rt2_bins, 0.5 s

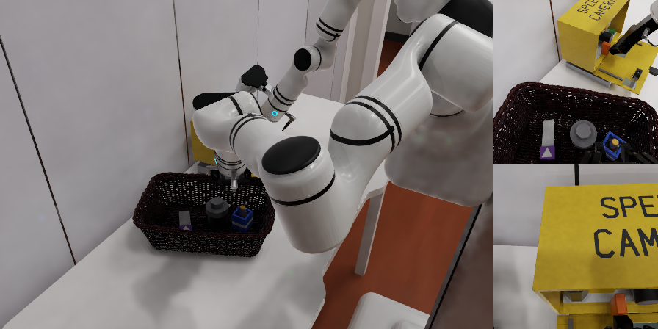R 460 -63 81, 51 5 -86, 9 -100 0, 0. L 344 184 168, 33 -48 -81, -82 -57 1, 25. Camera -50 783 731, 42 -70 -58, -86 -51 0

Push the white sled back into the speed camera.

0 136 129 128 128 128 128 255 128 128 128 128 128 128 151
